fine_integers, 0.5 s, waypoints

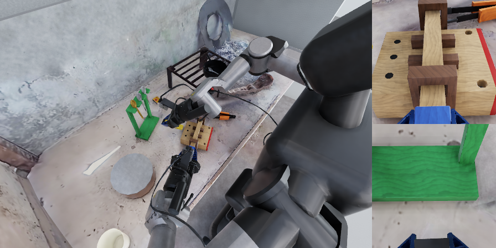R 514 92 69, 63 29 -72, 41 -91 0, 24. L 312 120 70, 39 -86 -32, -91 -41 0, 26. Camera 106 382 750, 38 -43 -82, -74 -67 0
51426,9165,6925,-27091,-5821,-10953,2368,31182,11976,6958,18006,-11653,12898,2605

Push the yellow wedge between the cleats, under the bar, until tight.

49929,8447,6843,-27122,-5817,-10886,0,31249,11902,7046,18124,-11575,12936,55
